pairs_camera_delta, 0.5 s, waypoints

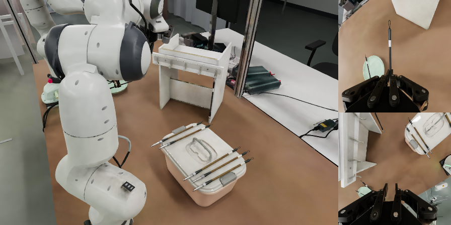R -99 -215 1053, -12 77 63, -15 61 -77, 28. L -297 -163 1408, 12 41 90, 34 84 -43, 6. Camera 878, -1 -79 -62

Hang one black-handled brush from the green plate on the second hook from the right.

R: position x=+0 y=+1 z=+0 rotation rx=+0.0 ry=+0.0 rz=-0.1 grip=+1 | L: position x=+68 y=+26 z=-194 rotation rx=+4.0 ry=+22.8 rz=+6.7 grip=-6
